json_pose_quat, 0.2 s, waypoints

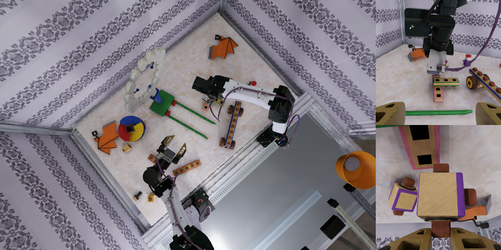R 407 -222 96, 27 -52 -81, 94 33 10, 13. L 296 130 219, 26 -96 -3, -96 -26 5, 55. Camera 259 98 950, 9 -6 -99, -65 -76 -1
{"right": {"position": [0.407, -0.222, 0.096], "rotation": [0.276, 0.560, 0.769, -0.139], "gripper": 0.013}, "left": {"position": [0.296, 0.130, 0.219], "rotation": [0.438, 0.581, -0.421, 0.541], "gripper": 0.055}}

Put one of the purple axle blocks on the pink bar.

{"right": {"position": [0.401, -0.229, 0.094], "rotation": [0.276, 0.545, 0.775, -0.163], "gripper": 0.000}, "left": {"rotation": [0.437, 0.582, -0.420, 0.542]}}
